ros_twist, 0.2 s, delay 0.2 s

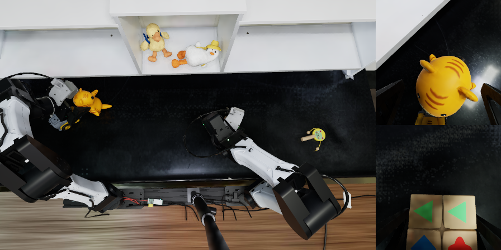R 261 -172 21, 52 -23 -82, -40 -92 1, 68. L 347 363 114, 46 -54 -71, -78 -63 -2, 92. Camera 53 -1 870, 25 -2 -97, -3 -100 2

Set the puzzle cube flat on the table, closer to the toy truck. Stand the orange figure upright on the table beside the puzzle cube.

right_twist: {linear: {x: 0.002, y: 0.000, z: 0.000}, angular: {x: -0.01, y: 0.02, z: -0.01}}
right_gripper: {position: 0.006}
left_twist: {linear: {x: -0.001, y: 0.002, z: 0.005}, angular: {x: 0.00, y: -0.01, z: 0.01}}
left_gripper: {position: 0.030}
